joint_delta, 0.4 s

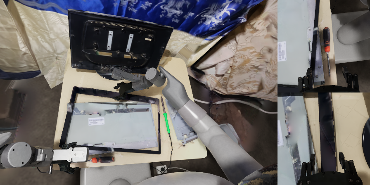R joints 45 11 -52 -56 -2 29 56, 503 44 68, 9 56 -82, 99 -17 -1, 55. L joints 3 98 39 -121 -27 -4 -42, 194 237 142, -4 -57 -82, -100 6 0, 70. Camera 147 195 856, 39 -31 -87, -13 -95 28

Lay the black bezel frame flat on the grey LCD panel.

R475652539302520565569501 L500500500500500500500501
